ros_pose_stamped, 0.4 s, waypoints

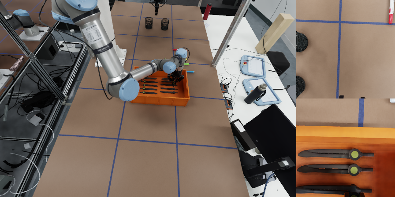R 589 -307 43, 0 -1 -100, 100 1 0, 20. L 406 352 276, 0 -1 -100, -1 -100 1, 30. Camera 394 -1140 1009, -1 56 -83, 100 6 3
right_pose: {position: {x: 0.5891, y: -0.3068, z: 0.0434}, orientation: {x: 0.704, y: 0.710, z: -0.003, w: 0.002}}
right_gripper: {position: 0.0198}
left_pose: {position: {x: 0.4059, y: 0.3519, z: 0.2759}, orientation: {x: 1.000, y: -0.005, z: 0.000, w: 0.003}}
left_gripper: {position: 0.0303}

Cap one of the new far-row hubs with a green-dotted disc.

right_pose: {position: {x: 0.5889, y: -0.3028, z: 0.0254}, orientation: {x: 0.704, y: 0.710, z: 0.000, w: 0.001}}
right_gripper: {position: 0.0005}
left_pose: {position: {x: 0.4060, y: 0.3521, z: 0.2761}, orientation: {x: 1.000, y: -0.004, z: -0.004, w: 0.001}}
